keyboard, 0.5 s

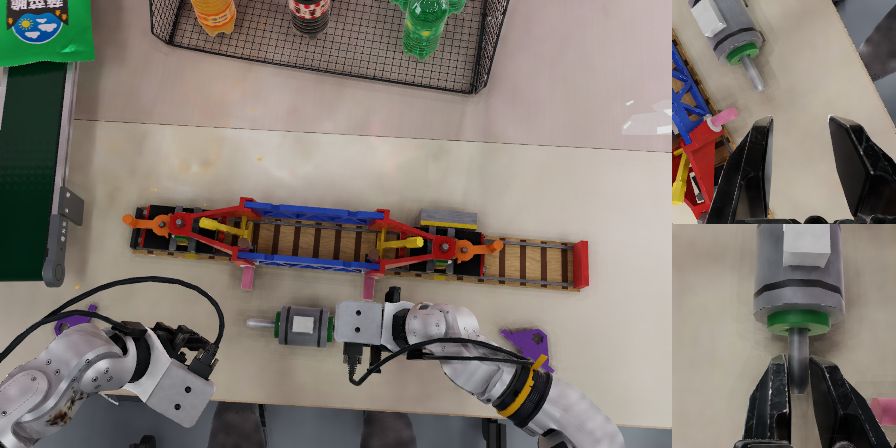R 19 817 72, -60 80 5, 7 -1 100, 12. L -165 723 33, 41 91 5, -52 28 -81, 30. Camera 850, 0 97 26, 100 0 0

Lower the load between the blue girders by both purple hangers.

R> x12 L> a94 r5 w8 i5 q8 j31 x1
